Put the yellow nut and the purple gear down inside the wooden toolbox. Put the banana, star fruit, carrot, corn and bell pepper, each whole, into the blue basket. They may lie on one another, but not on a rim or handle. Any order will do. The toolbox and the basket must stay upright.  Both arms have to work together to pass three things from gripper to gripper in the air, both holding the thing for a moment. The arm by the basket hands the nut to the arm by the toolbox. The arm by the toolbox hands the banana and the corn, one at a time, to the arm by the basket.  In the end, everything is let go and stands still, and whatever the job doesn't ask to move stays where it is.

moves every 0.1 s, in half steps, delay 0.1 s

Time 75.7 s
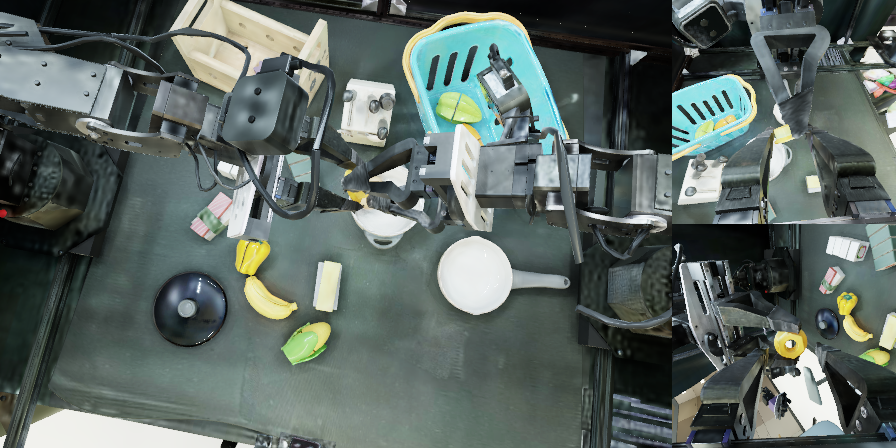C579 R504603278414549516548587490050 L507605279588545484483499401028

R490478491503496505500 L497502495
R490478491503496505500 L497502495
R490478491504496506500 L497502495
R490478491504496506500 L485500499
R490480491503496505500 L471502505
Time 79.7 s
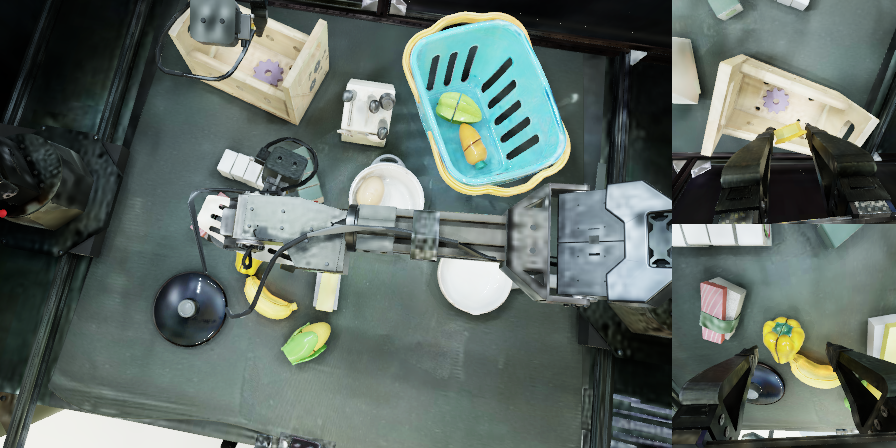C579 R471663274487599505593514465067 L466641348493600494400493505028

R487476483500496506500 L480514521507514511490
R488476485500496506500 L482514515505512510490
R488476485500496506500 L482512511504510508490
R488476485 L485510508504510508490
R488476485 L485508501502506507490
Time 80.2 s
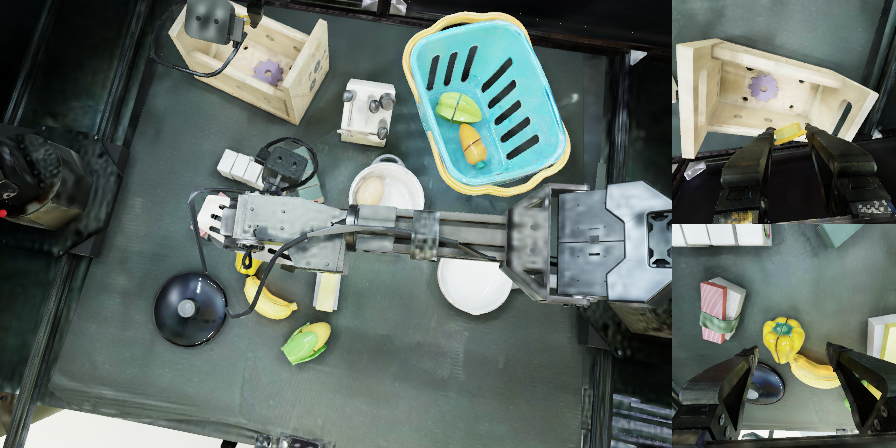C579 R471663274487599505593514465067 L464643354488599501402488514028

R488476485 L484510499499506508490
R488476485 L483512501499506508490
R488476485 L482512503501508509490
R490478486 L484510499500504506490
R492480491 L486508491498502506490
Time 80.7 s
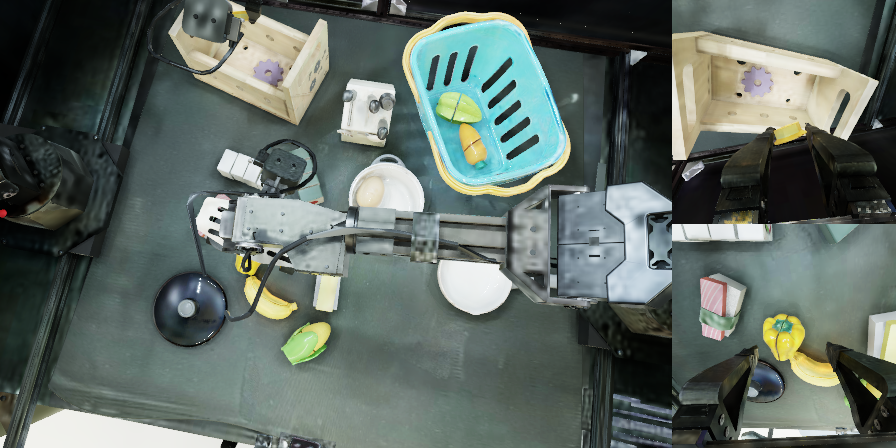C579 R470663273486599505593515466067 L463644357486599505403485518028

R494482498 L487508489496502505490
R494482498 L487508487496502505490
R496484501 L487508487496500505490
R496484501 L487508487496500505490
R496484501 L487508487496500505490
R496484501 L487506487496500505490
R496484501 L485506487496500505490
R497486501 L487506487496500505490
R498488499 L487506487496500505490
R497488501 L487506487496500505490
R497486501 L487506489
R497488501 L487506489
R497486501 L487506489496500505490
R497486501 L487506487496500505490
R497488501 L489506488
R497486501 L487506487496500505490
R498488499 L489504488
R497486501 L487504487
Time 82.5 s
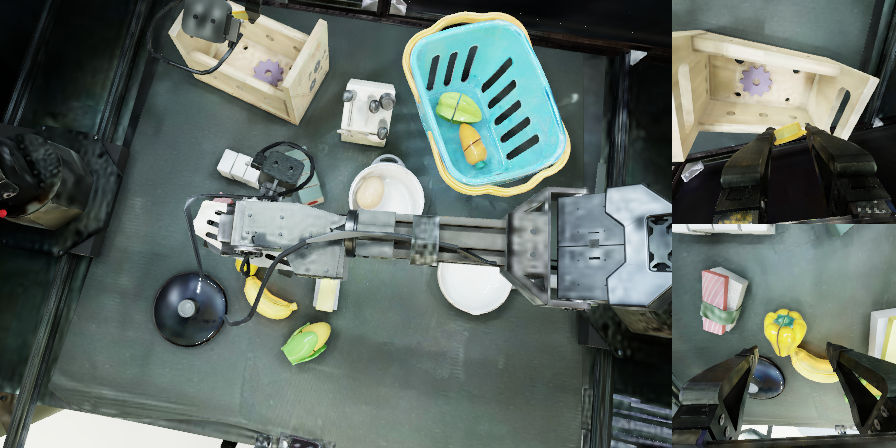C579 R470662272485599505593515467067 L463644357486599505403485518028

R498488499 L489504488
R498488499 L487504489
R498488499 L489504488
R498488499 L489504488
R498488499 L487506487
R496496499499502502500 L484516486496500505507
R491504501 L481528487
R488520504500504500500 L475554486
R488538504500506500500 L471576484
R494544504501506498500 L476564484
R496546505 L479566487
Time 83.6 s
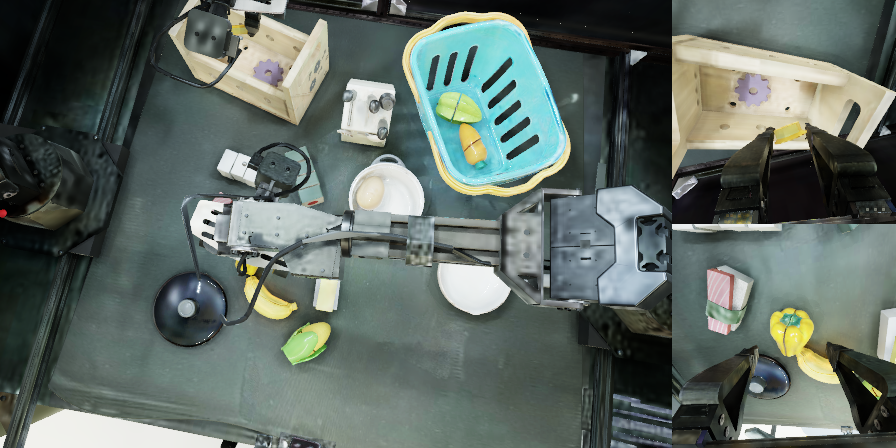C579 R467664272483598505592517465067 L461654356486599505403485519029

R497548503 L482576486
R499550502 L481578487
R499542504 L484566486
R501540504 L484556486
R501532504 L483540488
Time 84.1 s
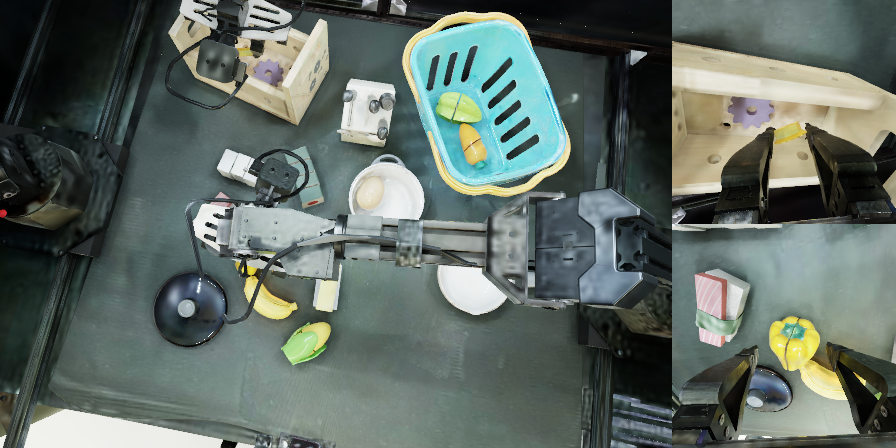C579 R466670273484599505592517465067 L461668356486599505403485519029

R499528502 L484530486
R501522504499502497495 L484516486498498506517
R501518503499502497495 L484510486499498504517
R503516505501502498494 L484506486498498506511
R503516505501502498494 L484504486496498505500
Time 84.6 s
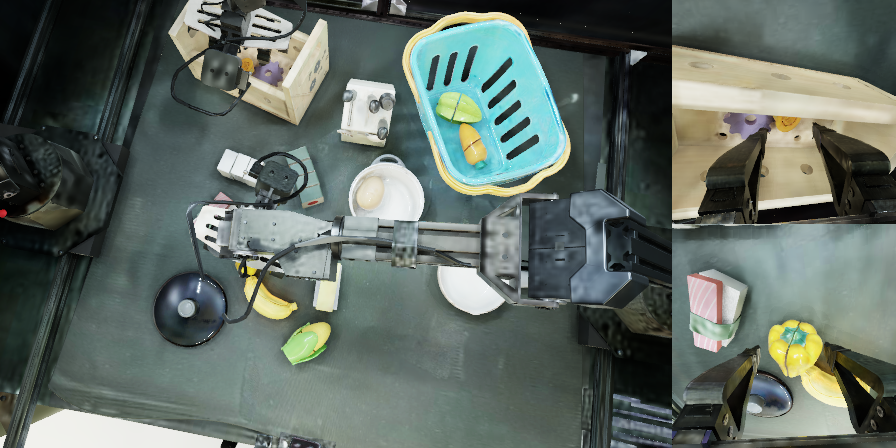C579 R466672273484598505592517465061 L460671356486599505403485518045

R504516506501502496494 L486502485
R505516504499502496494 L486504485
R505516504499502496494 L485504487
R504516501499502496494 L485504487
R505516504499502497494 L485504487
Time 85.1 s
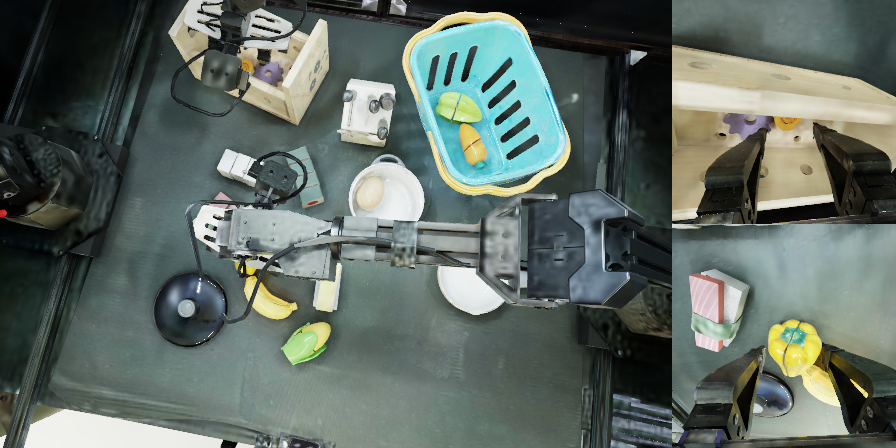C579 R466672273484599505592517465051 L460671356486599505403485518045

R504518501501502498494 L485504487
R506518502501502498494 L485504487
R509518505499502496495 L487504487
R509518503499502496495 L494500492
R512504502499500496507 L497498495
